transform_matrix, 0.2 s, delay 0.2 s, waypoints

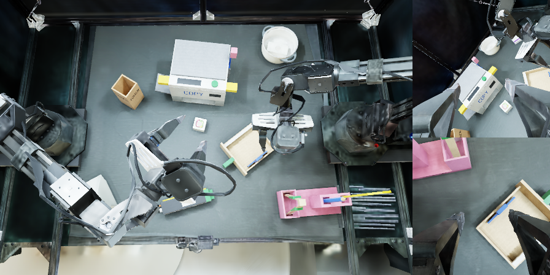R -65 -199 115, -59 0 -81, 7 100 -5, 55. L -88 22 375, 77 -55 -33, -64 -59 -49, 58. Camera -236 -4 906, 25 0 -97, -1 -100 0
right matrix: -0.805 0.070 -0.589 -0.065 0.085 0.996 0.001 -0.199 0.587 -0.049 -0.808 0.115; gripper: 0.055
left matrix: -0.070 -0.638 0.767 -0.088 -0.589 -0.594 -0.548 0.022 0.805 -0.490 -0.334 0.375; gripper: 0.058

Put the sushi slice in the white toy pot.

right matrix: -0.860 0.111 -0.499 -0.040 0.109 0.993 0.033 -0.148 0.499 -0.027 -0.866 0.105; gripper: 0.056
left matrix: -0.068 -0.638 0.767 -0.088 -0.590 -0.594 -0.547 0.022 0.804 -0.489 -0.337 0.375; gripper: 0.059
